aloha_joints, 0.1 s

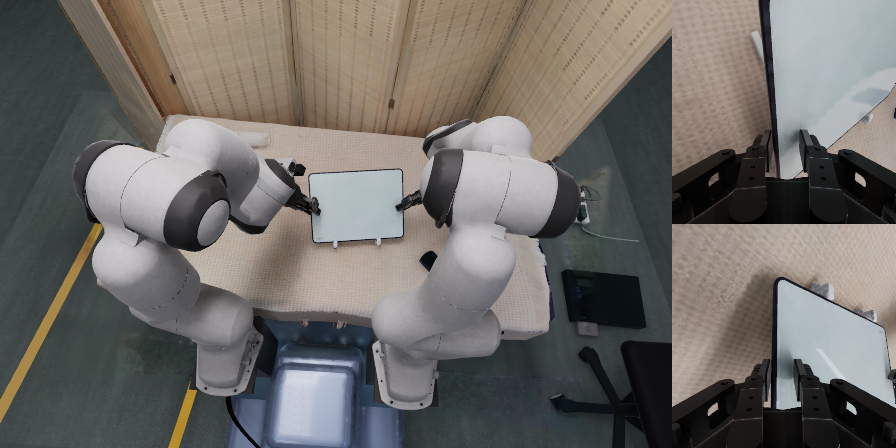R joints -4 10 -9 -142 49 128 52, 424 -241 100, -3 59 -81, -50 69 52, 21. L joints -13 1 -10 -153 -74 151 16, 383 48 108, 6 -53 -85, -27 -83 49, 24. Camera -169 -47 1103, 46 2 -89, 6 -100 2
[-0.220, 0.022, -0.167, -2.678, -1.290, 2.641, 0.271, 0.28, -0.063, 0.170, -0.160, -2.480, 0.854, 2.240, 0.908, 0.25]

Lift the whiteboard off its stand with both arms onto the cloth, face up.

[-0.211, -0.019, -0.158, -2.672, -1.202, 2.609, 0.185, 0.00, -0.061, 0.139, -0.161, -2.463, 0.822, 2.210, 0.961, 0.00]
